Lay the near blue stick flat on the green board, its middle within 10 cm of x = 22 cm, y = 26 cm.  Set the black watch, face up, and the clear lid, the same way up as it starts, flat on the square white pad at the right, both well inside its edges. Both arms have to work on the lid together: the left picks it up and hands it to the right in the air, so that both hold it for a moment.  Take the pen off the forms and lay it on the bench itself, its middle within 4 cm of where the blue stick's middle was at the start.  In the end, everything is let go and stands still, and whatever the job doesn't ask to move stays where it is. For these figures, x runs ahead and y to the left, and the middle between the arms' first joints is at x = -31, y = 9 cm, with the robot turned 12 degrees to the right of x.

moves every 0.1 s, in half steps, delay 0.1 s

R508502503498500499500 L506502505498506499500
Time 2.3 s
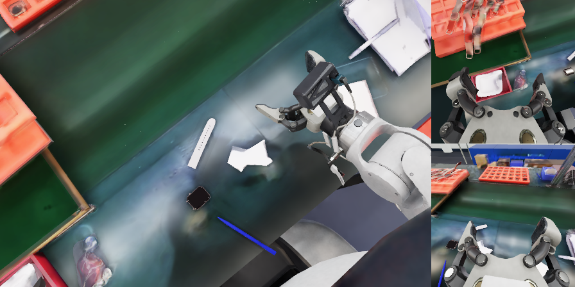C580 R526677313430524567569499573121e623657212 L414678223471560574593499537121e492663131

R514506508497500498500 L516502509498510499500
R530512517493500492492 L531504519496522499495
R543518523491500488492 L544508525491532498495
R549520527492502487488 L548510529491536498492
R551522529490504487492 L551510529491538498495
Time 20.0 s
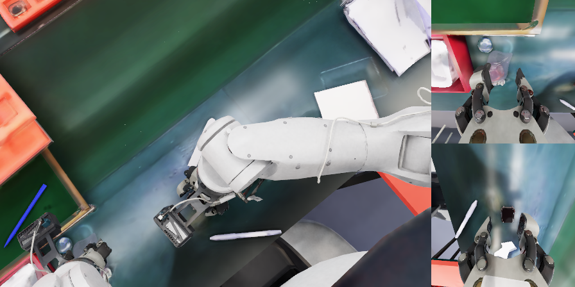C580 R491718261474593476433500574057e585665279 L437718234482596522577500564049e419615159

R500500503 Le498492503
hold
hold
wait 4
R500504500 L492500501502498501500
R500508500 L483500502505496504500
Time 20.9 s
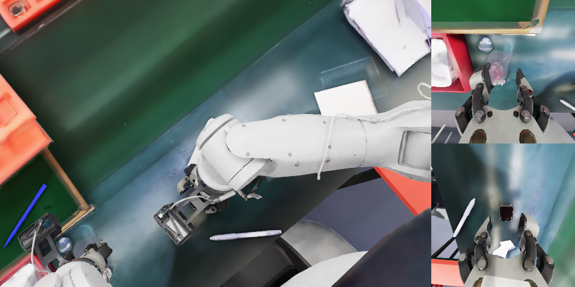C580 R491718261474594477433500574057e585664281 L436718234481596522576500564049e419615159

R499518502e500486520 L462504504513492510500
R497526500e499484524 L448506503518490513500
R502528511503500500496 L449514501515490514492
R501524508 L459518504513492512492
R502520504 L469518504510494510495
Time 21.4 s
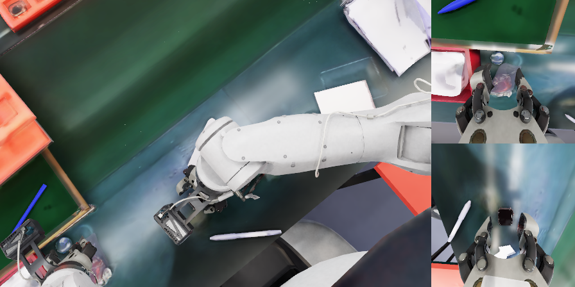C580 R490723261473593477433499574054e584662284 L426720236469589532572500569043e420617156

R503512500e498490513 L483512500504496505500
R501508498e497486518 L488512503503498502500
R501508506 L490514507
R501508506 L489516504502498501500e499502514
R502506504 L492512504e498500516
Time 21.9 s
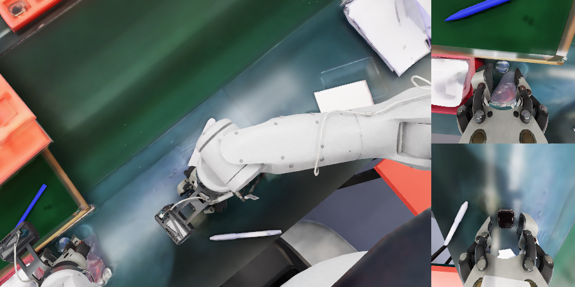C580 R490725261473593477433499574054e584661285 L423723237466588534571499571042e420619156

R500506503 L490508503500498503500
R502506501 L491508506
R502504501e498490513 L495508504
Re496488515 L496508502
R501502506 L495508504
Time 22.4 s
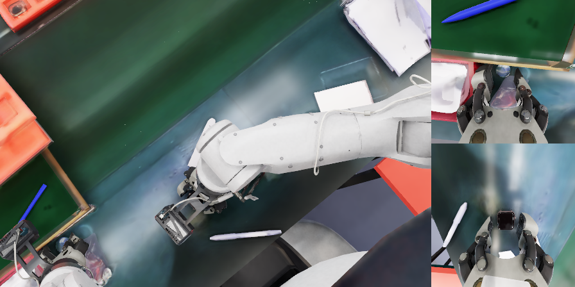C580 R490726261473593476433499574054e584661286 L421725237465587534570500571042e420620158

R502502504501500498460 L496506502502500501460
R502502501500502500460 L499502502502500501460
R500500500500500500460 L500500500500500500471
R500500500500500500465 L499500502500500500472
R500500500500500500465 L499500502502500501472
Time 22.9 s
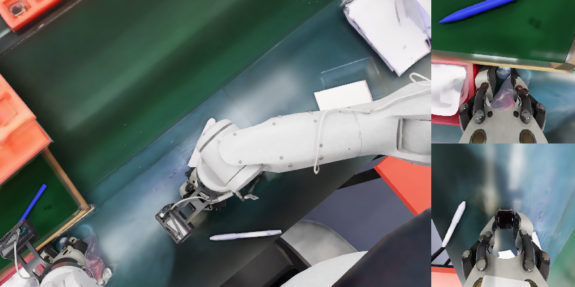C580 R490726261474594477433499574036e584660287 L421726238465587534570500571028e420620158

R500500500500500500465 L499500502502500501472
hold
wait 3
R503492502 L507494498
R506484505 L512486497
R515472514500504500490 L528474499
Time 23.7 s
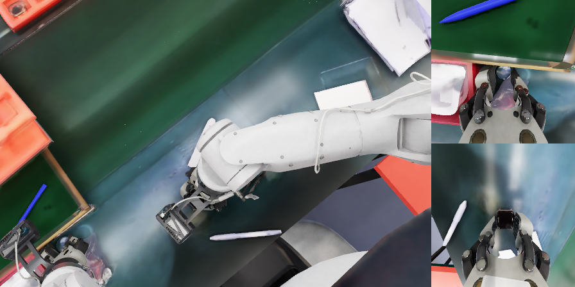C580 R491725261474594476433500574036e586659288 L422725237464587535570500571028e420620158

R524462521502506501490 L540464503
R537464531502512501490 L551462519502504497490
R545470534500516500490e555470524 L552464527505506496490
R552480537501518498490e559468522 L552466534508512493490
R553482540503518500490 L555470539509516492490
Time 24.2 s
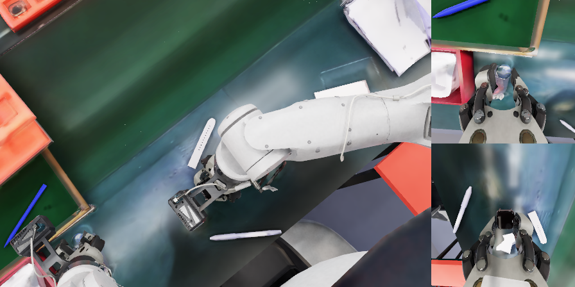C580 R500717268471594480442500581036e595655291 L434717242469587539573496568028e420620159

R555486537500518500490 L553472540510516493490
R557488538500518500490 L555476539510518490490
R557492538501518498490 L554478538509518492490e494486525
R555492537501520498490 L551478541509518492490e495488529
R555494537500520500490 L553480543509518492490
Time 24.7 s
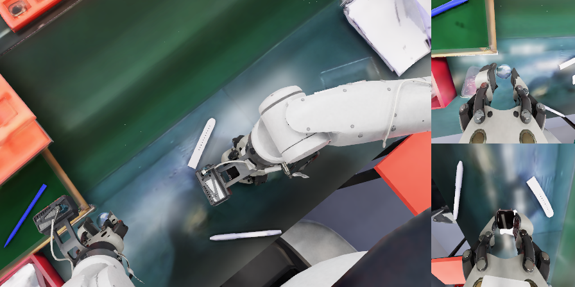C580 R513714277468594485456500590036e610647293 L448711252483585550582484555028e419618163

R557496538500518500490 L551484541507518490490
R560498540501518498490 L554486541508518489490
R558498539501518498490 L550486543507518490490
R558498536501518498490 L551486541507518490490
R559500537501520498490 L551486546507516490490
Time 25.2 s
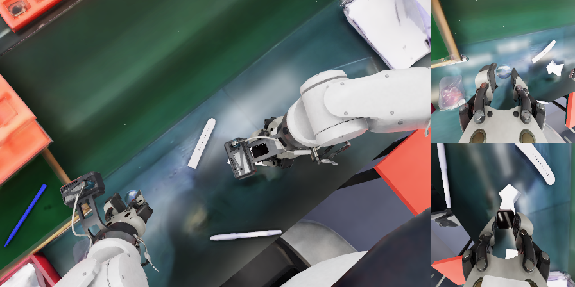C580 R526713286466593490472500596036e624636292 L462707263500582558588473539028e420618171

R559502537501520498490 L550488543506516489490
R559504537501518498490 L552488544507518488490
R558504536501518498490 L549490545506516489490
R559504537501518498490 L551490546506516489490
R559506537501518498490 L553490545506516489490e513522530
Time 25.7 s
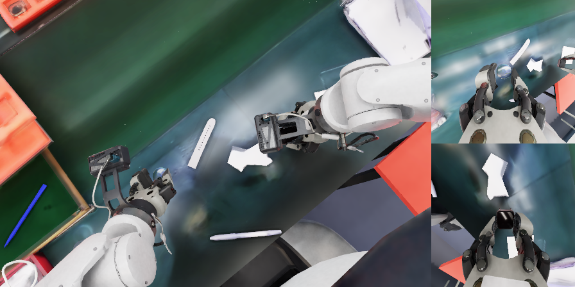C580 R540714295464593496488500599036e633623290 L476705274518578560589461524028e421620179

R559508537501518498490 L550492543506516489490e514524528
R561510539500520497490 L557494541505516486490
R562512537500520497490 L554496541504516488490
R561514536501518496490 L554498541502516487490
R559516535501518496490 L554498541501516488490
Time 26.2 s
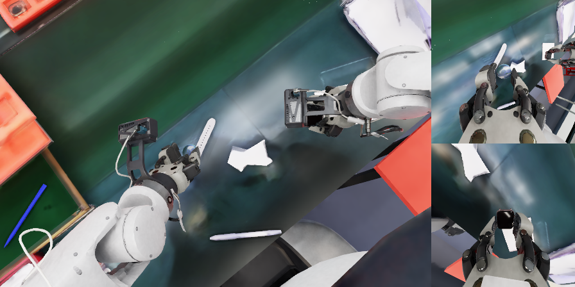C580 R554716305464593503507499600036e638611288 L492703285537572559586449507028e426625189

R555520534501516498490 L553498540501516488490
R551520529501514498490 L546498535501514488490e524526531
R538516519500510497490 L531502526500508493490e520524517
R528516513 L528502519500506493490
R520518510 L527500518502508494490
